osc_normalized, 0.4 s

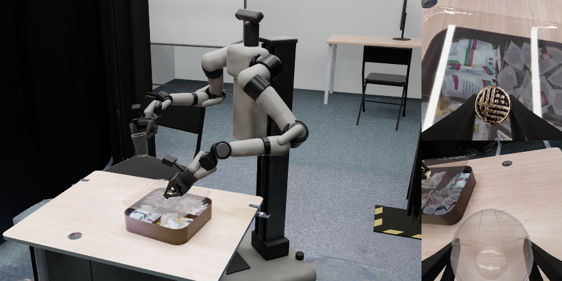R 481 -136 202, 51 75 -42, 76 -62 -18, 63. L 482 254 121, 57 -46 -68, -64 -77 -1, 32. Base. Camera 925 1695 869, -37 -87 -34, -92 39 0

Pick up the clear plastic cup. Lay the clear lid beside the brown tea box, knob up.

[-0.002, -0.003, -0.004, -0.001, 0.004, 0.001, -0.37, -0.010, -0.006, 0.002, -0.006, 0.004, -0.010, 0.46, 0.000, 0.000, 0.000]
